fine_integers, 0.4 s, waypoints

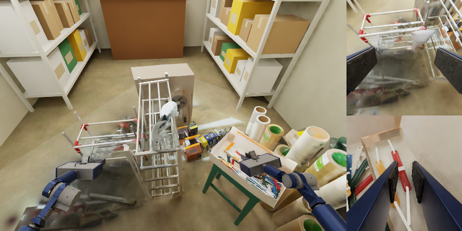R 627 -406 478, 76 8 -64, 24 -96 16, 20. L 574 382 500, 74 0 -67, -1 -100 -2, 86. Base. Camera 119 -1 1243, 73 -1 -68, 0 -100 2
62745,-40590,47807,27694,4462,13081,1971,57378,38191,49990,-28625,264,-12635,8600,0,0,0

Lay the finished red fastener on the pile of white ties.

63150,-40042,47539,27620,4450,13192,2000,57372,38185,49985,-28626,268,-12633,8600,0,0,-26
